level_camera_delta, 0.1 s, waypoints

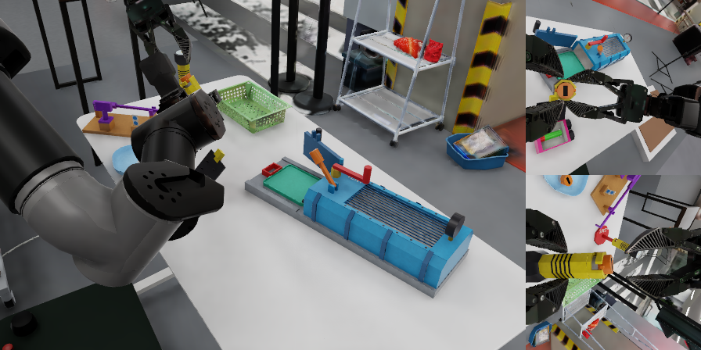R -135 500 953, 1 33 94, 87 -47 16, 34. L -181 426 991, 52 61 -60, -85 40 -34, 32. Camera 722, 0 59 81, 100 0 0

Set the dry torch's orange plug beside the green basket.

R501500500500500500466 L499501499500500500501
